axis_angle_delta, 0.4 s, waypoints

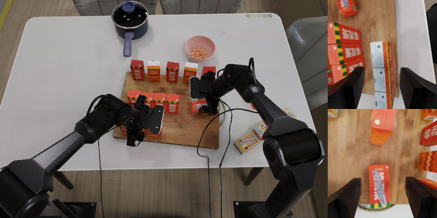R 387 -137 104, 14 31 -94, 99 -1 14, 68. L 276 63 146, 20 -25 -95, -94 23 -26, 54. Camera -9 -1 863, 43 0 -90, -1 -100 0

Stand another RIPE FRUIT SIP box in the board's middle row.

right position: 0.1 0.8 -4.5; rotation: -0.25 0.95 0.21 5.8; gripper: 6.8
left position: 2.5 0.4 5.3; rotation: 0.10 -0.95 -0.30 22.6; gripper: 5.4
